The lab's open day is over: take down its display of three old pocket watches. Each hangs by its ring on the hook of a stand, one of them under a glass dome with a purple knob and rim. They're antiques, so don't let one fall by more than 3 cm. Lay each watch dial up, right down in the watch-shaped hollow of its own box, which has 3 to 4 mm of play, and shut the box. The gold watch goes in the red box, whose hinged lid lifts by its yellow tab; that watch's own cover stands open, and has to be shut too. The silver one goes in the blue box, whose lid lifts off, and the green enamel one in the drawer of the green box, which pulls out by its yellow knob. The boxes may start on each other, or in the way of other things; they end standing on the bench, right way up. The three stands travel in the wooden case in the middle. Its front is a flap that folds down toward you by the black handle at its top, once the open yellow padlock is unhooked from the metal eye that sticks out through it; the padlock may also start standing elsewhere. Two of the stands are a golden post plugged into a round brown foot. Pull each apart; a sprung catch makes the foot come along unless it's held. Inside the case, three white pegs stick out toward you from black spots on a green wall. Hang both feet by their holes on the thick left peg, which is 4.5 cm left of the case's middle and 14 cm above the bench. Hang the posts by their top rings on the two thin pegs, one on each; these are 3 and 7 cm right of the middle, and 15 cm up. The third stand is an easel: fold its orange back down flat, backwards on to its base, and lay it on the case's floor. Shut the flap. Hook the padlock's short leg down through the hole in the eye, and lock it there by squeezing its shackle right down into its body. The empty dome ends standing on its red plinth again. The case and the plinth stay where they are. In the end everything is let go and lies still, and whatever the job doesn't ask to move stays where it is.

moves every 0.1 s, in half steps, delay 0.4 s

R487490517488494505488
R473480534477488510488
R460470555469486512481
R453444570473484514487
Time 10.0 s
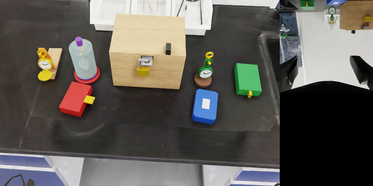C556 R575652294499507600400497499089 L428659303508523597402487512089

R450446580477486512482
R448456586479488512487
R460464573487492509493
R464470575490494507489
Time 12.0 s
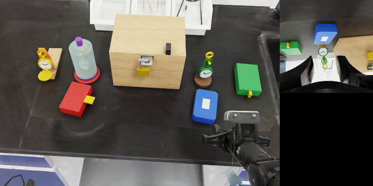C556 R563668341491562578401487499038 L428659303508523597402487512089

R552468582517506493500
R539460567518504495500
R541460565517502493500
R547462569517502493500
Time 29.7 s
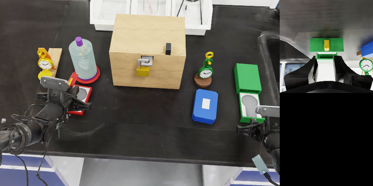C556 R597688356509561579401500512025 L450678384523543587403500526000

L435514519498502498500
L443526518
L459526513
L469526510
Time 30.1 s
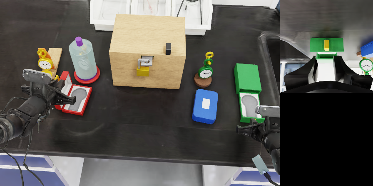C556 R597688356509561578401500512025 L439675387524542588404499527000

L475522508
L479520508
L485518507
L487516507
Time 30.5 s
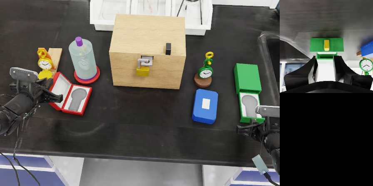C556 R597688356509561578401500512025 L430678390525543587404500528000

L488514505
L486514505500500498500
L484516505
L485516507
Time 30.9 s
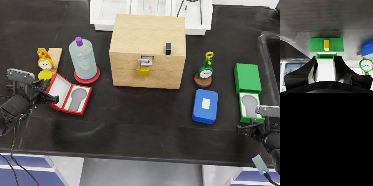C556 R597688356509561578401500512025 L428680390526543587404500528000

L490514505
L492510503
L494508500
L496508500
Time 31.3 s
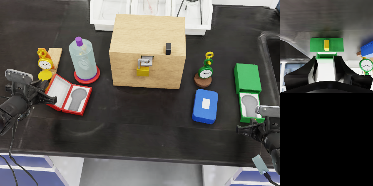C556 R597688356509561578401500512025 L426682391527542587405499530000

L496508500
L496508500
L496506500
L496504500
L496502500
L496502500
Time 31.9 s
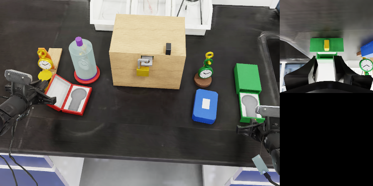C556 R597688356509561578401500512025 L425683391527542587405499530000

hold
L493480483
L487460463
L486446447492488505516
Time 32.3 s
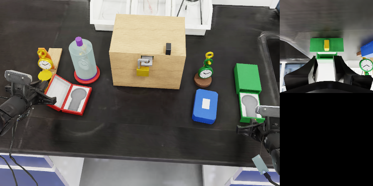C556 R597688356509561578401500512025 L425683391527542587404500529000

L493440440487480511516
L490452453479470516529
L487468465475466516518
L468482496475466514521
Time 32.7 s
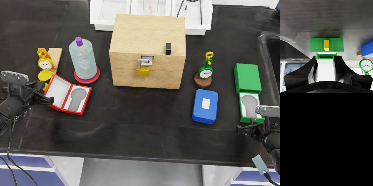C556 R597688356509561578401500512025 L422678388524542587403502526005

L450488524475468512512
L447486538479474510506
L457490545478482506510
L479502534480494504510
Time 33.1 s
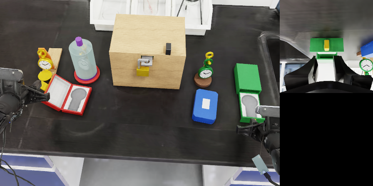C556 R597688356509561578401500512025 L420671383507551586401497510036

L483502543478498498505
L504498554477508490509
L519494565474514480509
L537506563476522474510
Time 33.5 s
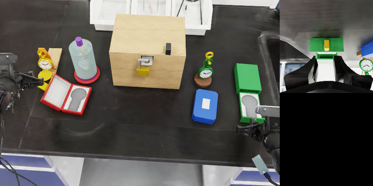C556 R597688356509561578401500512025 L411668390492561579400495493054

L548518554478524472506
L541518533484520479500
L527526518485512485500
L517526509487506489500
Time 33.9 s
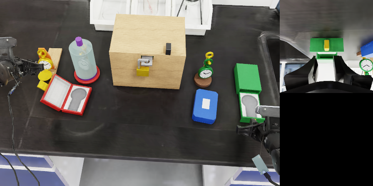C556 R597688356509561578401500512025 L412668400500569572400504496064

L511524507489504491500
L508520503491502491500
L510512501491502493500
L510504499494502494500
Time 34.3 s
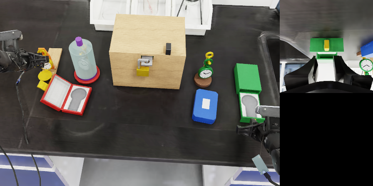C556 R597688356509561578401500512025 L417675407515575565402518502068

L510498497494502494500
L510498497494502496500
L510498497494502494500
L510498497494502494500
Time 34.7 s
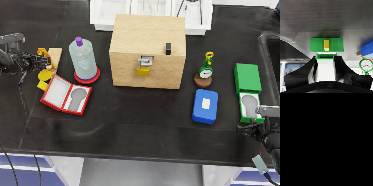C556 R597688356509561578401500512025 L417681409517576562403523500068

L510492493496504498500
L509486491
L509480491
L509480491
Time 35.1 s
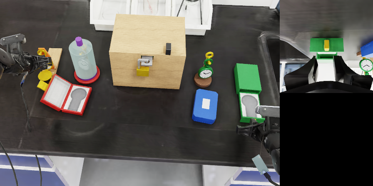C556 R597688356509561578401500512025 L417684410519577560403525498068

L509480491
L510480493
L508480495
L504484498
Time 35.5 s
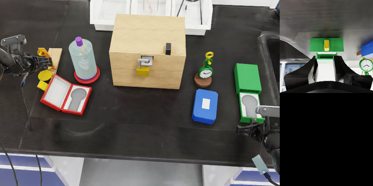C556 R597688356509561578401500512025 L417685410519578560403526497068

L502492500
hold
hold
hold
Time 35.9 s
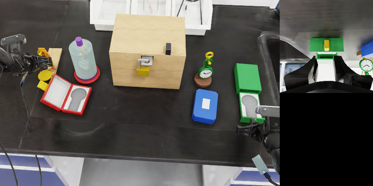C556 R597688356509561578401500512025 L418682409520578559403526498068

L503514510
L505524518
L508532519498502500500
L509538517
L509536513
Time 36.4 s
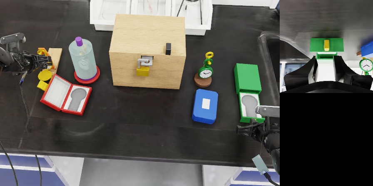C556 R597688356509561578401500512025 L418682409520578559403526499068

L507524508
L507520508
L507518508
L507520510
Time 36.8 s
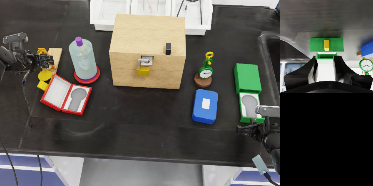C556 R597688356509561578401500512025 L419685412521578560403526499068

L507522510
L507520508
L504516504
L504510502
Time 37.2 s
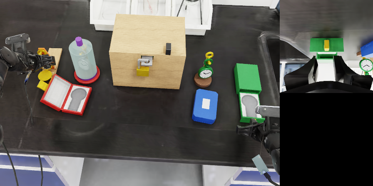C556 R597688356509561578401500512025 L419687414521578559403526499068

L504506502
L504506500
L502506500
L502508500
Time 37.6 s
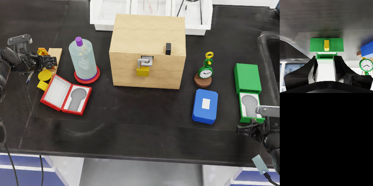C556 R597688356509561578401500512025 L420689415521578559404526499068

L502506500500502500492
L500504500500500500492
L500500500502500500485
L500500500502500500485
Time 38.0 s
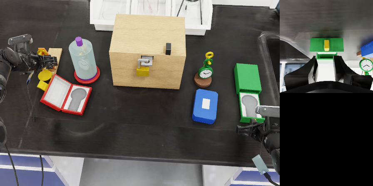C556 R597688356509561578401500512025 L420689415521578559403526499068

L500500500502500500485
L500496500500500500485
L500496500500500498492
L500496500500500498492
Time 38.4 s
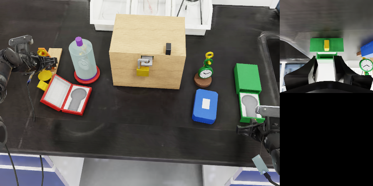C556 R597688356509561578401500512025 L420690415520578559403526499051

L500498500500500500492
hold
hold
hold
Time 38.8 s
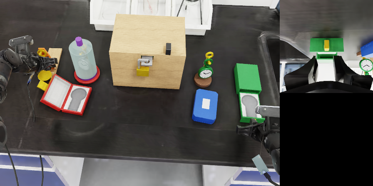C556 R597688356509561578401500512025 L420690415520578559403526499050

L500492498
L500486498
L500482496
L498478494
L498480496
L496482498
L496484500
L496486500
L496488500
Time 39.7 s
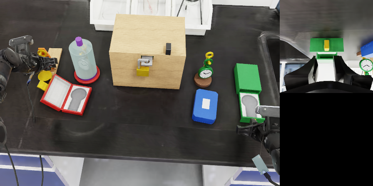C556 R597688356509561578401500512025 L420689414521579558403526500050

L496488500
L498490500
L498494502
hold
hold
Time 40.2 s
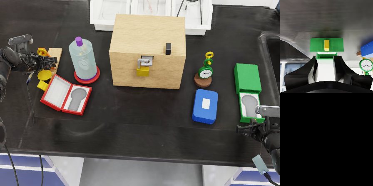C556 R597688356509561578401500512025 L420688414521579558403526500050

hold
L498498500
L498496500
L496496498
